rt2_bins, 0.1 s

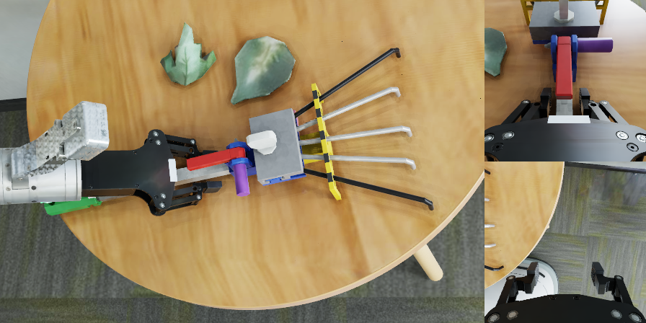R 530 -289 127, 19 4 -98, 16 -99 -1, 57. L 510 71 13, 19 -80 -57, -97 -23 -1, 28. Camera 309 -208 715, 28 31 -91, 10 -95 -29

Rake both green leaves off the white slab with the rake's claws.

0 128 128 128 128 128 128 43 126 131 134 128 128 128 147
